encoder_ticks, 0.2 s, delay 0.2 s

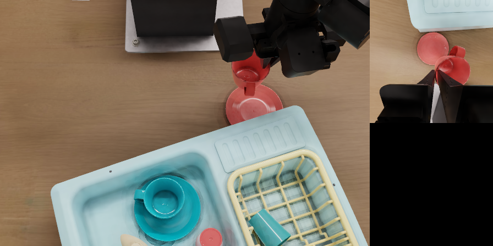R joints 45 96 40 -34 10 32, 184 143 121, 12 -12 -99, 21 -97 15, 3. Camera 539 11 787, -36 1 -93, 2 100 0
2561,3139,2499,1661,2163,2415,3

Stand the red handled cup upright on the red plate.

2555,3216,2502,1735,2160,2472,0
